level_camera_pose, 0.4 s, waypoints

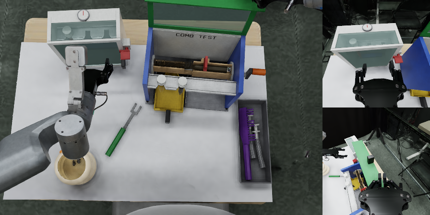R 175 618 401, -73 52 45, 51 -2 86, 4. L -177 824 299, 2 55 84, 100 -1 -2, 62. Camera 1036, 0 98 22, 100 0 0
R544654350427552545551498586004 L456706325502555584600499498062

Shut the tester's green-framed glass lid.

R535658358425552541548499588004 L447705325501554584600501499069
